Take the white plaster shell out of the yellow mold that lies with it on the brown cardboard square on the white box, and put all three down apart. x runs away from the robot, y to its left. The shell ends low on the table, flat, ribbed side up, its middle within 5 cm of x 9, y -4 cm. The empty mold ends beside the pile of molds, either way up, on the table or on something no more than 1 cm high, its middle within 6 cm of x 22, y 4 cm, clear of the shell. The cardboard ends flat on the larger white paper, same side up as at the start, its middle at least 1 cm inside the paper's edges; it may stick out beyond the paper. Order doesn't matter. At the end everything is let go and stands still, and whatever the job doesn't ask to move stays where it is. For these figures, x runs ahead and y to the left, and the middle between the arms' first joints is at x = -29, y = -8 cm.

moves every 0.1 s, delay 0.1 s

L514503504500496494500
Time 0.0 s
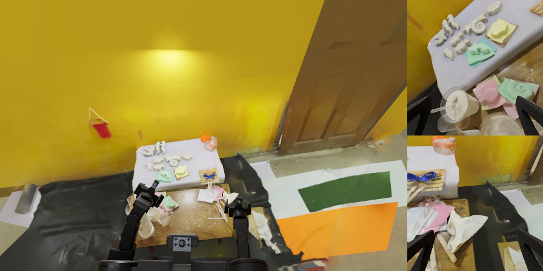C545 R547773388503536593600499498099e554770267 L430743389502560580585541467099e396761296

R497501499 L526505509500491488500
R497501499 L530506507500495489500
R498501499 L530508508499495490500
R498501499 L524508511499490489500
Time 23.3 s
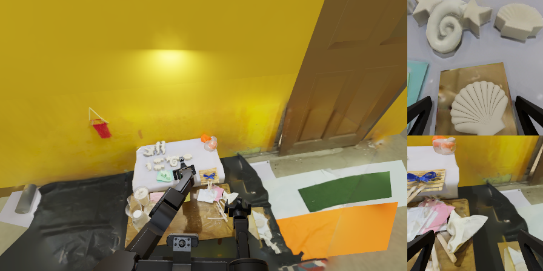C545 R547773388503536593600499498099e554770267 L464785446477576561594501534098e444729352

hold
hold
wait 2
L500502500
L499505500
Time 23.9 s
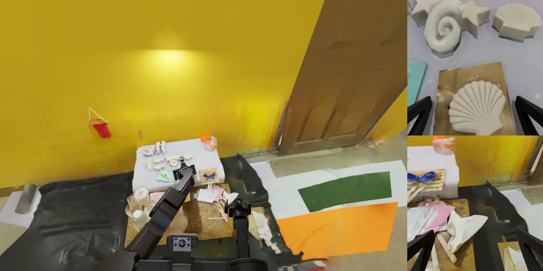C545 R547773388503536593600499498099e554770267 L464784447478576562594501533098e444729352

L499507499
L499508498
L500506499
L500505500
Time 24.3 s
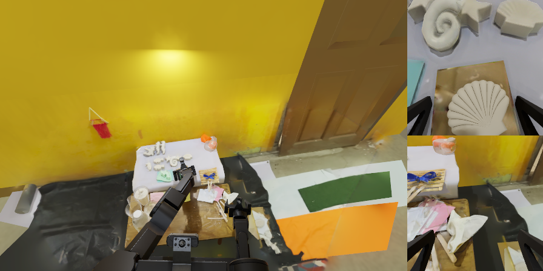C545 R547773388503536593600499498099e554770267 L464786447478575562594501533098e445728353

L499506499
L499506497
L498506497499500500494
L498506497499499500494
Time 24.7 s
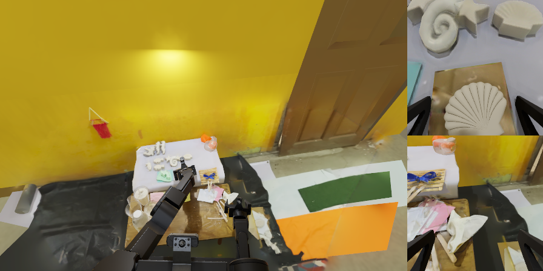C545 R547773388503536593600499498099e554770267 L465786447478575562594500533097e446727353

L498505497499499500488
L498506496499500500488
L499504498500500500488
L499504498500500500494e497500500
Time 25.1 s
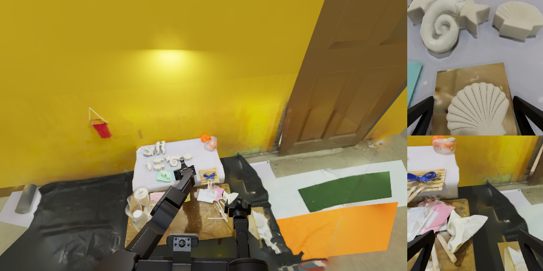C545 R547773388503536593600499498099e554770267 L464786447477575562594500534092e446727353

L499504497499500500494
L499497497499501501494
L499490498499501501504
L500483500
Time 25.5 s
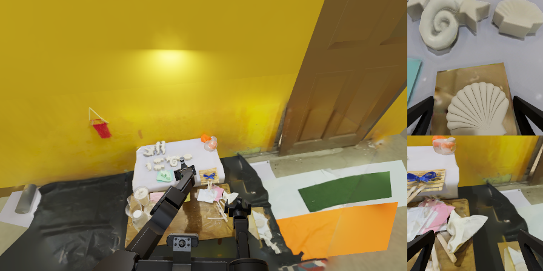C545 R547773388503536593600499498099e554770267 L466786446479577560594499534092e445727353

L496476504503501502500
L496472507505501502500
L498472506504501501500
L499481504503501501500
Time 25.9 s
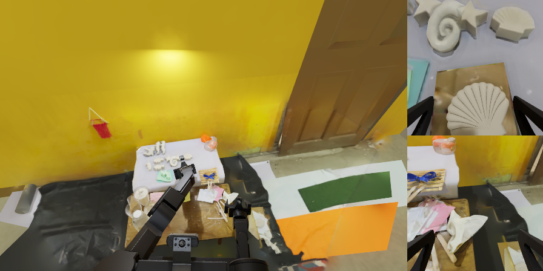C545 R547773388503536593600499498099e554770267 L465780446479578560594499534092e442729353

L497489504503500502500
L496495503
L497496503
L498495503
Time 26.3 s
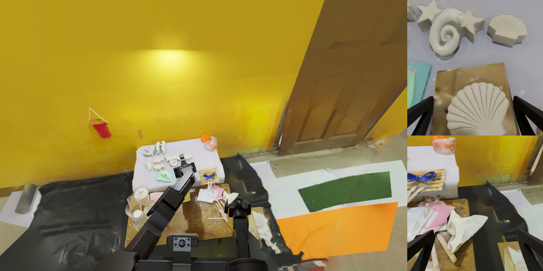C545 R547773388503536593600499498099e554770267 L466778446480577560594499534092e442729353

L497496502
L498496502
L498497501
L498498501
L498499501
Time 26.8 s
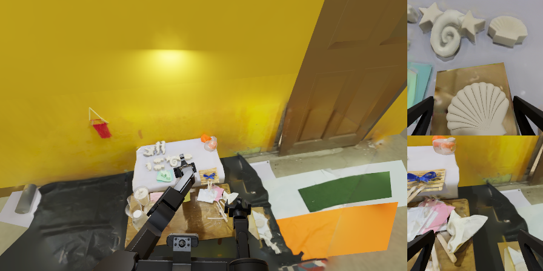C545 R547773388503536593600499498099e554770267 L466778446479577561594500534092e442729353

L498499501
L498499501
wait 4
L504500500500503499500e497504497
L512503497500509497500e494513492
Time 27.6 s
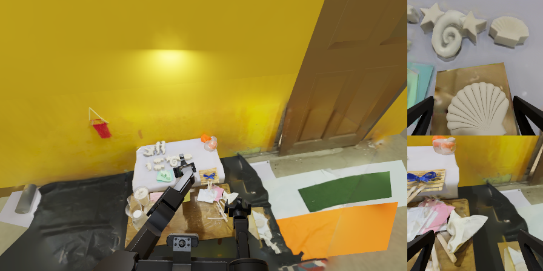C545 R547773388503536593600499498099e554770267 L465777446478576561594500533092e441730352

L521505492500515494500e490525484
L523509483499518493500e488535475
L518507477498519494500e487538471
L509500476499518497500e486536469
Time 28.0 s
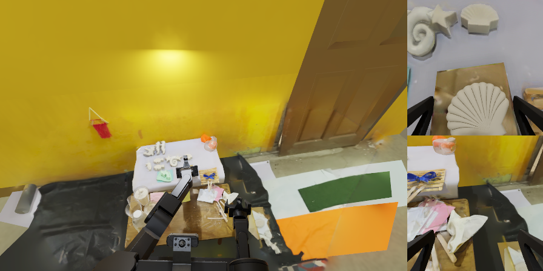C545 R547773388503536593600499498099e554770267 L473779442496577563600498509092e437738347

L499495477501515499500e487531470
L494494480501511500500e489525474
L493495486501505500500e493516483
L497495495e498507492
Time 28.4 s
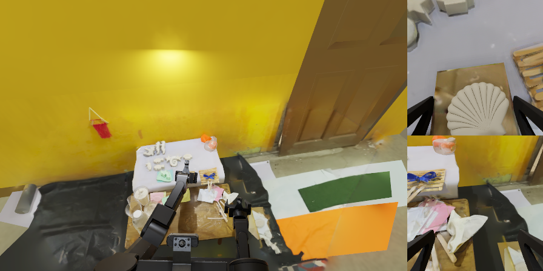C545 R547773388503536593600499498099e554770267 L473780434507578562599501487092e432748337

L500495499
hold
hold
hold
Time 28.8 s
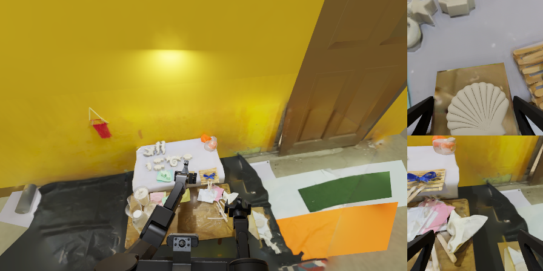C545 R547773388503536593600499498099e554770267 L472778433508578563599501487092e432750335

hold
hold
L501501499
hold
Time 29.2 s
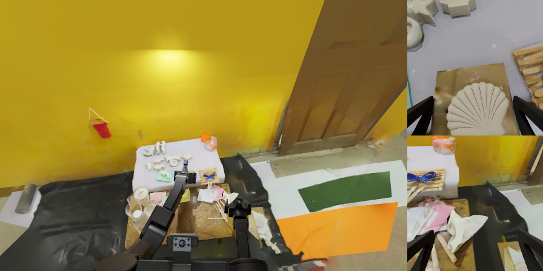C545 R547773388503536593600499498099e554770267 L472778433508578563599500487092e432750335

L502501485
L504500470
L507501464
L507500467501506500500
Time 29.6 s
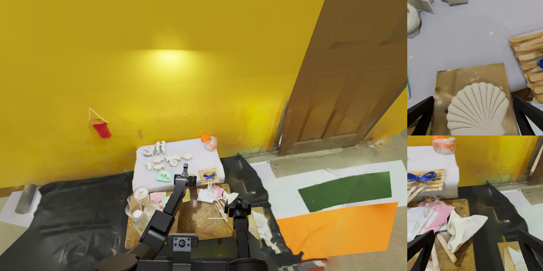C545 R547773388503536593600499498099e554770267 L473779426508579561599499488092e431754330

L510498468502512500500e478511480
L505499478502509501500e480505488
L506503477502511502500
L514505472501516500500
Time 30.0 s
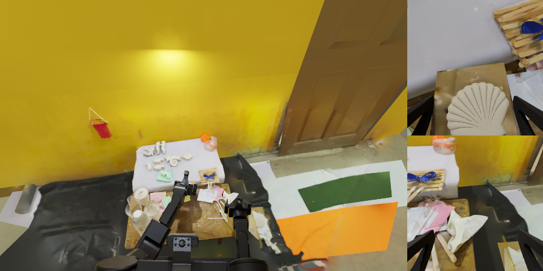C545 R547773388503536593600499498099e554770267 L475780414515578561597499477092e425759322

L510505477500511500500
L509509481500509501500
L518509480500513500500
L526514480500512499500
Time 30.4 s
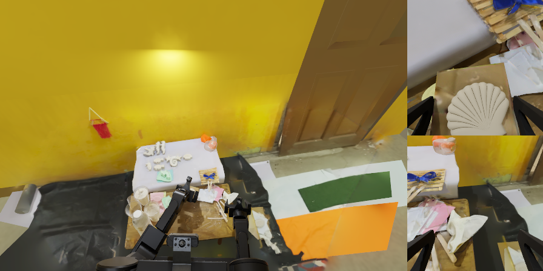C545 R547773388503536593600499498099e554770267 L479782406525578558592499460092e421761317

L528522484499508499500
L531524491498507499500
L534526496497506498500
L530522503496504499500
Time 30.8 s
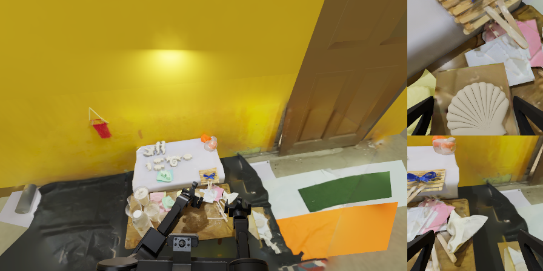C545 R547773388503536593600499498099e554770267 L488788401533576556587498451092e422762316

L522517509497502500500
L516509519
L514507518
L511507511
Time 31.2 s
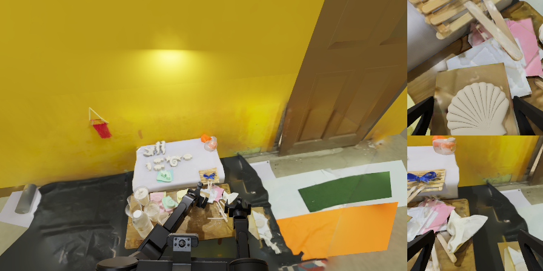C545 R547773388503536593600499498099e554770267 L495794405535577554586497449092e428761319

L509509505e503492513
L507511504e501493512
L503508504
L500507503
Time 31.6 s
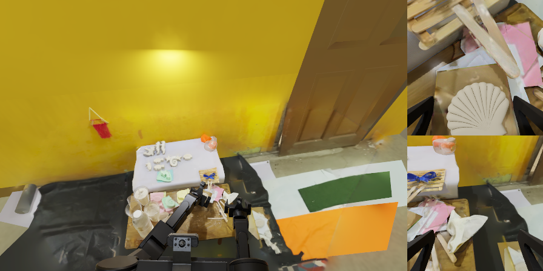C545 R547773388503536593600499498099e554770267 L499796407536577553585496448092e430759323

L501506502
L501505502499500501514
L501503502499500501508
L501502502500501501506
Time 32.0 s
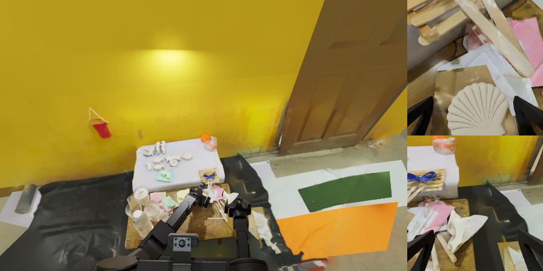C545 R547773388503536593600499498099e554770267 L498798407535577553586496449095e430759323

L502501502
L501502502
hold
L500497500
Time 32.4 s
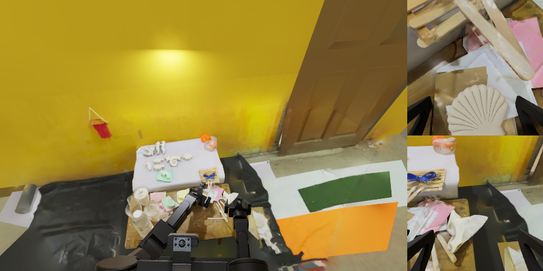C545 R547773388503536593600499498099e554770267 L498798407535578552585497448098e430758324

L501492499
L502491498501500501500
L504491498503500502500e496498503
L504494497503501502500e496498503
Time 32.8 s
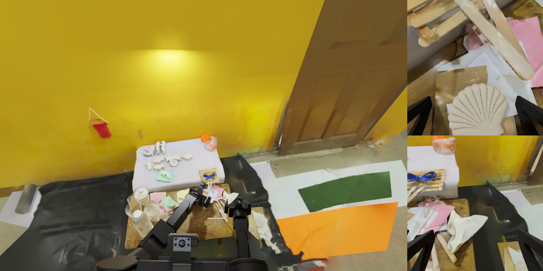C545 R547773388503536593600499498099e554770267 L498798407533579552586497449098e430758324

L502495499502502501500
L496496502
L496496503
L497496502
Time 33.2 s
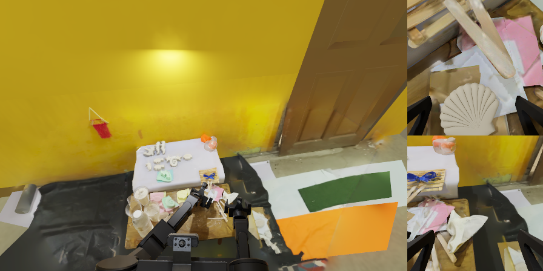C545 R547773388503536593600499498099e554770267 L500797406533579553585499448098e430758325

L498495502
L498496502
L499498502
hold
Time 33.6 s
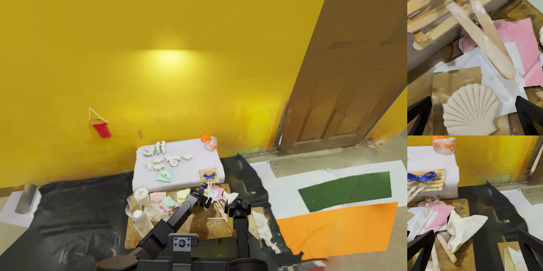C545 R547773388503536593600499498099e554770267 L500796406533578553585499448098e429757325

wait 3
L500500500500500500494
L500500500500500500494
L500500500500500500488
L500500500500500500488
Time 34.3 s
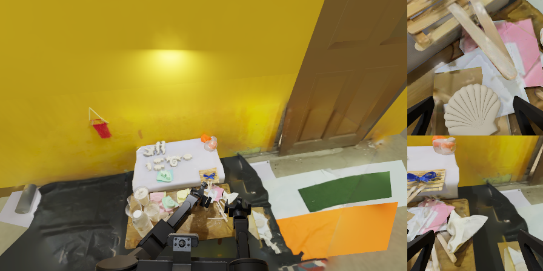C545 R547773388503536593600499498099e554770267 L499796406533578553585500448090e429757325

L500500500500500500488
L500500500500500500488
L500500500500500500488
L500500500500500500488
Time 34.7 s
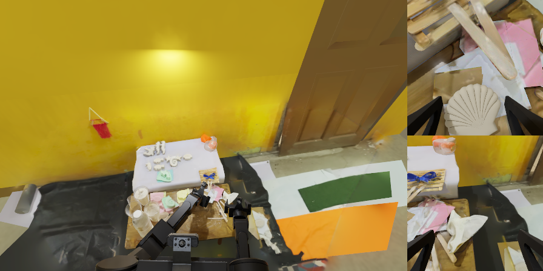C545 R547773388503536593600499498099e554770267 L499796406533578553585500448070e429757325

L500500500500500500488
L500500500500500500488
L500500500500500500488
L500500500500500500494
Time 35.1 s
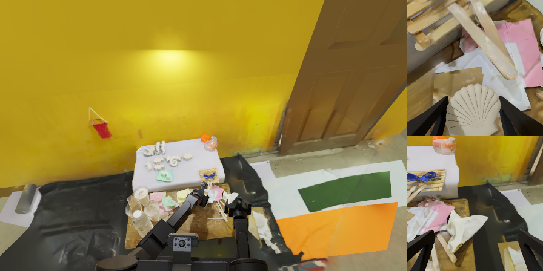C545 R547773388503536593600499498099e554770267 L499796406533578553585500448058e429757325

L500500500500500500494
L500495500500500500494
L500489500500500500504
L500484501
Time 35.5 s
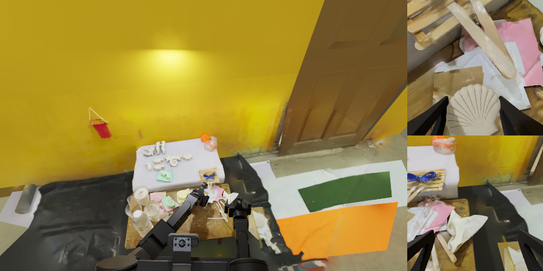C545 R547773388503536593600499498099e554770267 L499796406533579553585500448058e429757325

L502481501
L502487501
L502493501
L500498501
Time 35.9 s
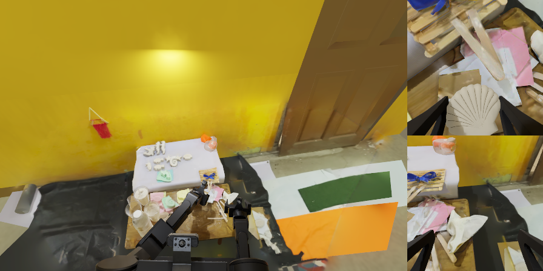C545 R547773388503536593600499498099e554770267 L500791406533578553585500448058e428757325

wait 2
L492499488501496500500
L484499475501492500500
L488504470499495499500
L488508467498495499500
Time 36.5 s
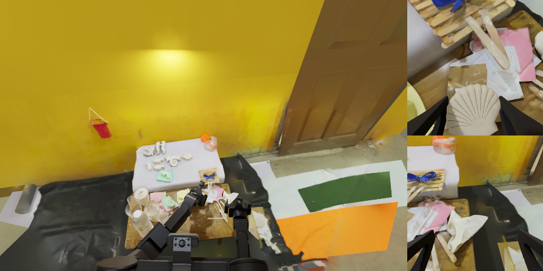C545 R547773388503536593600499498099e554770267 L495790402529577556589500454058e426759321

L484501470500492500500
L488498474500494499500
L488503470499494498500
L483502469500491499500
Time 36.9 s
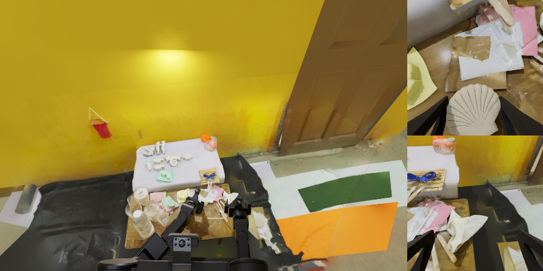C545 R547773388503536593600499498099e554770267 L489790392523578558593500463058e423764310

L486503471499493499500
L489507473499495499500
L486507476500495500500
L486512474499495500500
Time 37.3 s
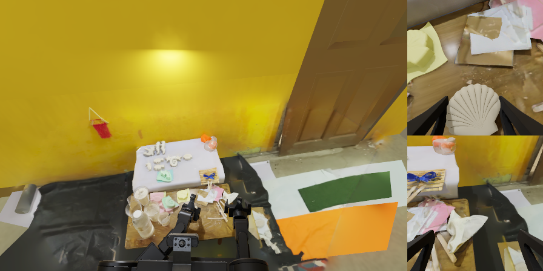C545 R547773388503536593600499498099e554770267 L483790382518578561596500472058e421767301

L486516475499496500500
L493515485
L496513493
L498512498
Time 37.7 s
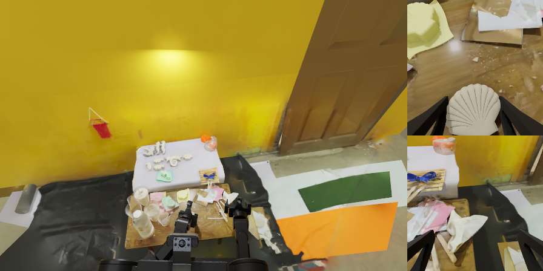C545 R547773388503536593600499498099e554770267 L480794376516577562597500475058e418769293

L498513497
L498513496497499500522
L498511495497499500522
L498510495498499501514
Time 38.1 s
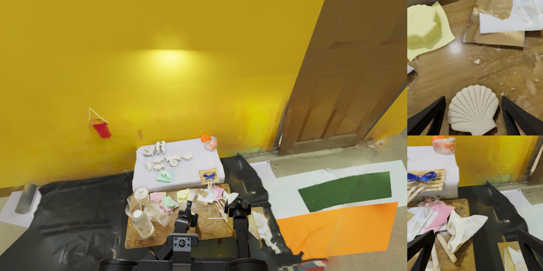C545 R547773388503536593600499498099e554770267 L479795377516576563597500476071e418769293

L499510495
L500511494
L500511494497499500500
L500508496
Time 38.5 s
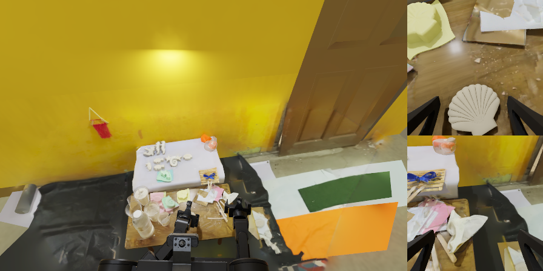C545 R547773388503536593600499498099e554770267 L479796376515577562597500476079e418769293

L499495499499500500505
L500485500500500500505
L502473501503500499509
L506465502505500498507
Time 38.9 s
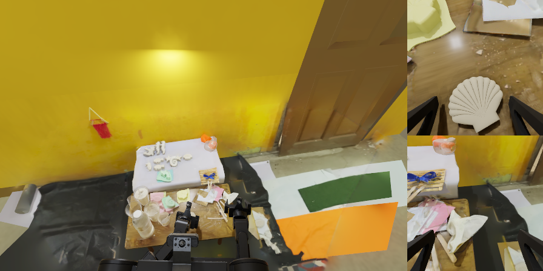C545 R547773388503536593600499498099e554770267 L478796374514579560597501477084e418769292

L509458500508501497513
L511452500510501497510
L510465499507502497505
L510482499504502497500
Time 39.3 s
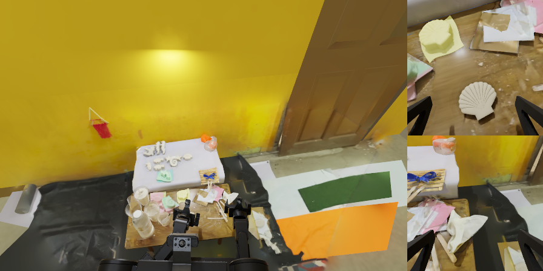C545 R547773388503536593600499498099e554770267 L478784374513574566598502479098e418769292

L507492501
L507493500
L507494500
L507494500
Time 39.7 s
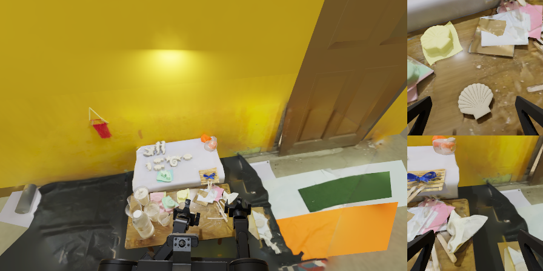C545 R547773388503536593600499498099e554770267 L478782374514573567598501478098e418769292

L506493501
L504494501
L502496501
hold
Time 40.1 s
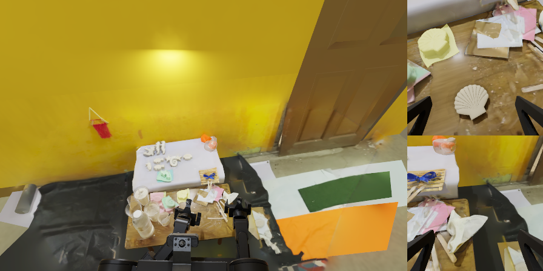C545 R547773388503536593600499498099e554770267 L480781374516572567597500477098e419769292

hold
hold
hold
hold
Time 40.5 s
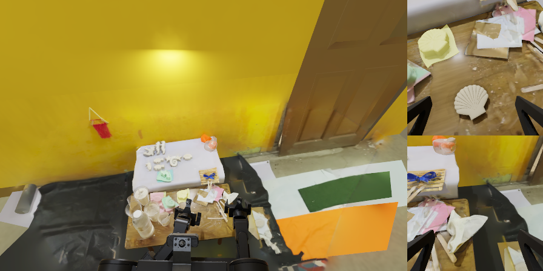C545 R547773388503536593600499498099e554770267 L480780374516572567597500477098e419769292

hold
hold
hold
hold
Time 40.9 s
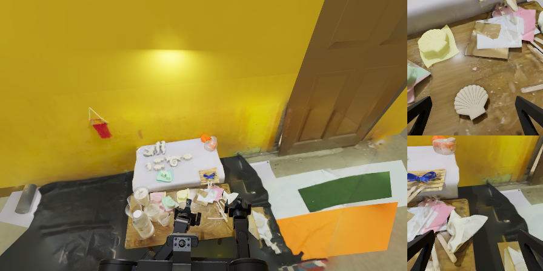C545 R547773388503536593600499498099e554770267 L480780374516572567597500477098e419769292

hold
hold
hold
hold
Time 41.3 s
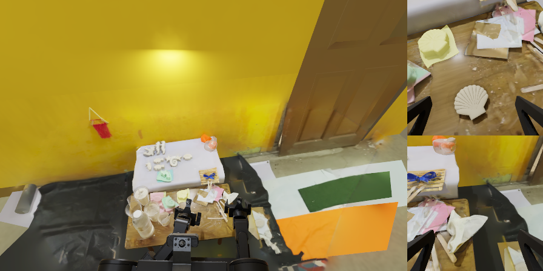C545 R547773388503536593600499498099e554770267 L480780374516572567597500477098e419769292

done
